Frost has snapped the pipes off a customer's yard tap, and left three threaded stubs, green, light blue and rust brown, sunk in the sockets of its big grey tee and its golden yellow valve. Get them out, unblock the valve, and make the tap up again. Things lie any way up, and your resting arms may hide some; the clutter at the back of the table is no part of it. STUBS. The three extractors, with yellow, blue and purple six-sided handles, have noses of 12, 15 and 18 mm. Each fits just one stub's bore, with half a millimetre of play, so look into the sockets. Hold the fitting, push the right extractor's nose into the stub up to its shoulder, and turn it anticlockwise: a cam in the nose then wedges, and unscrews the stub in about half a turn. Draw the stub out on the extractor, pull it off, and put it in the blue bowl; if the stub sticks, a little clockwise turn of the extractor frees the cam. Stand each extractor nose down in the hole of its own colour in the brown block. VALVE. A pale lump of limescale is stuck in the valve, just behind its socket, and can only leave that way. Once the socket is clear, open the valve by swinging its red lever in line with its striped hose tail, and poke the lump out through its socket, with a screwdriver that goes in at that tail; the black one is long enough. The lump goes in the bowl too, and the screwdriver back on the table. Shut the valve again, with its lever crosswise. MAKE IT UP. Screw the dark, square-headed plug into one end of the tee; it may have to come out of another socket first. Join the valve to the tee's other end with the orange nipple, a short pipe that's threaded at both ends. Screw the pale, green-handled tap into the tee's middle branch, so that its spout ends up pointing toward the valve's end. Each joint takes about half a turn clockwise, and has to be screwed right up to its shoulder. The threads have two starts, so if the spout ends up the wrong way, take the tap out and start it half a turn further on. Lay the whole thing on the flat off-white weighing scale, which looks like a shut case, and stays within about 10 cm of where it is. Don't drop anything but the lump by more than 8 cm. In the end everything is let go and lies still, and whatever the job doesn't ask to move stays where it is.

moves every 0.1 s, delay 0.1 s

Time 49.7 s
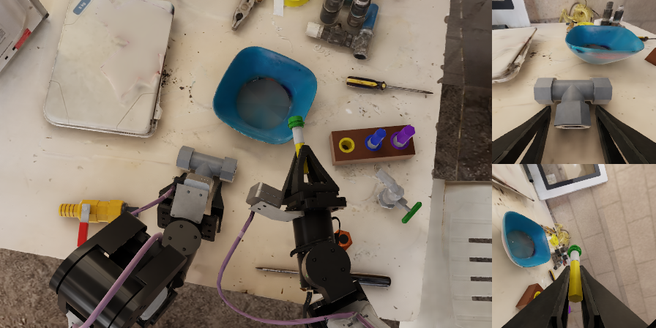C576 R520698306490501600535407505013 L480740303524542587596499474061

hold
L500503499
L500504499
L500503499
L500496499
L500488500
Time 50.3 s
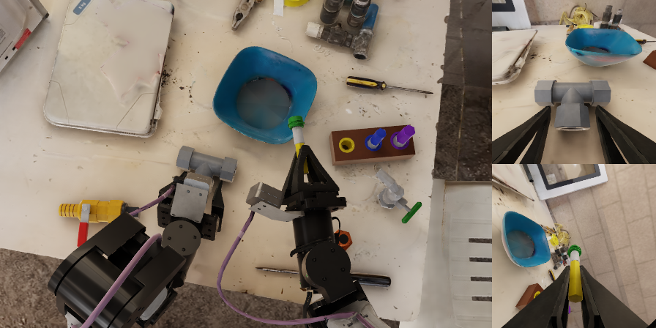C576 R520698306490501600535407505013 L480739304524542588596499474061

L501475501
L500470501
L502474512495499501500
L503482522492498500500
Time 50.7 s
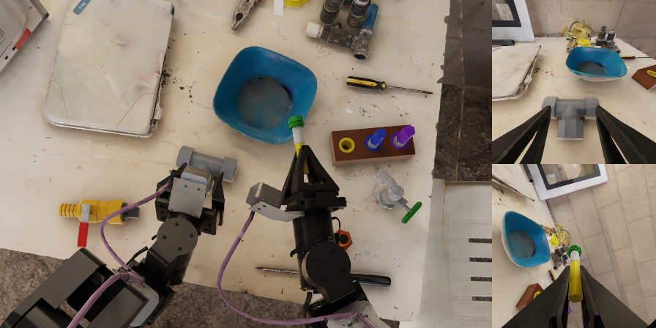C576 R520698306490501600535407505013 L482726306526535590596496474061

L506493530488498500500
L508499530486499499500
L512500529486501498500
L509504518488502499500
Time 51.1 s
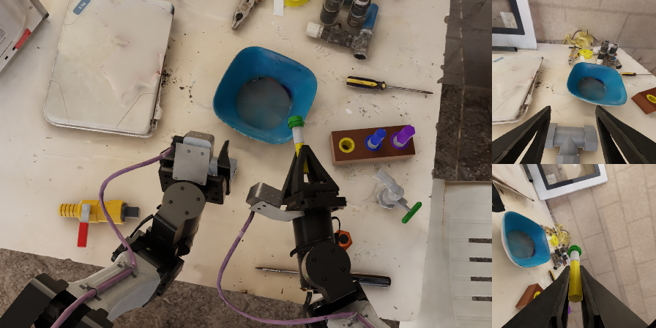C576 R520698306490501600535407505013 L484717317523537590597492478061

L510505520486502498500
L510507523483502498500
L512503528483501497500
L509501531479500495500
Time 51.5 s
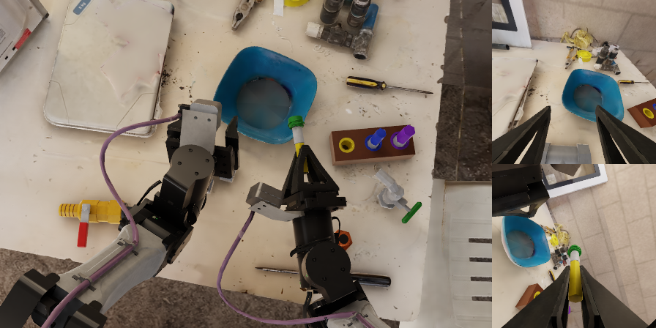C576 R520698306490501600535407505013 L488712326525543587597486479061

L506506530473500495500
L501514518476500497500
L498517510473500496500
L497521503470500496500
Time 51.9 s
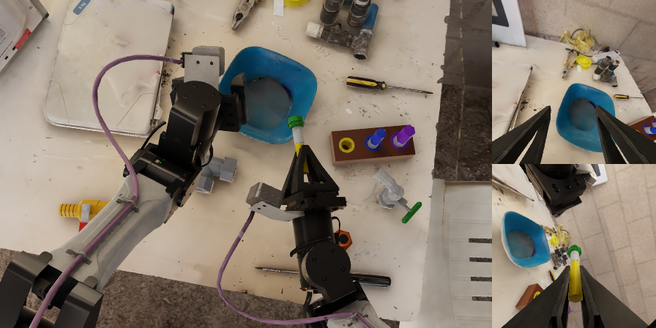C576 R520698306490501600535407505013 L491706339526553581596477483061

L499514506467499494500
L500505504467498492500
L508503491466500492500
L515504481464502492500
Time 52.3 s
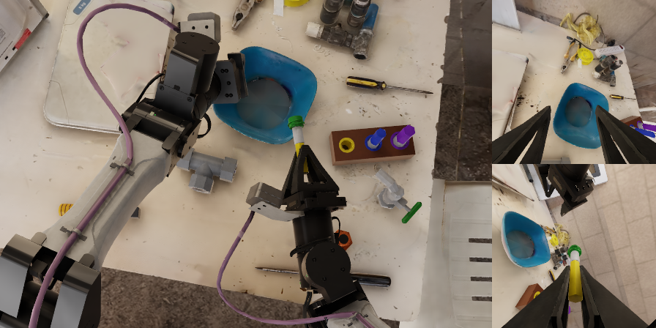C576 R520698306490501600535407505013 L491702345529567568594468491061

L523505469465504493500
L528504462466505494500
L528505459469505495500
L531503456471506496500
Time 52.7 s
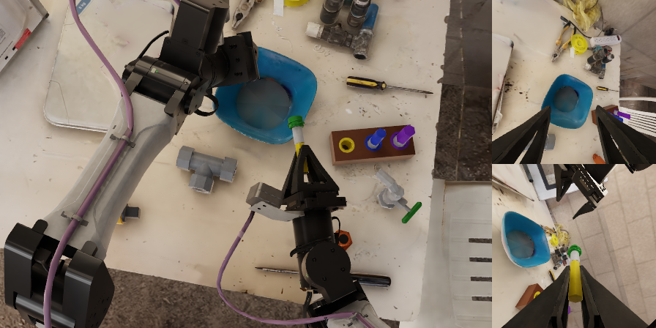C576 R520698306490501600535407505013 L497696343536579550591459498061

L531502454473506496500
L529501455474505497500
L523502460477504498500
L518504463478503499500
